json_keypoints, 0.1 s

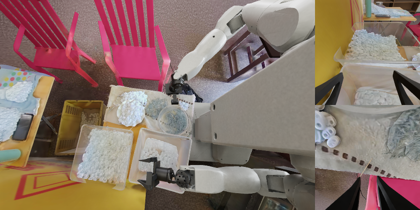R 288 -227 36, 2 -1 -100, 99 10 2, 29. L 446 240 180, 93 -1 -36, -1 -100 1, 89. Camera 371 77 875, 1 -24 -97, -100 -5 0
{"right": {"points": [285.1, -225.7, 156.3, 263.8, -229.0, 35.8, 312.3, -224.0, 37.0]}, "left": {"points": [333.9, 240.8, 223.7, 445.5, 185.3, 180.8, 446.1, 294.7, 180.2]}}

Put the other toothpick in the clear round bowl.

{"right": {"points": [279.4, -221.3, 150.6, 254.7, -224.1, 30.6, 304.0, -218.8, 30.6]}, "left": {"points": [333.9, 240.8, 223.7, 445.6, 185.3, 180.9, 446.2, 294.7, 180.3]}}
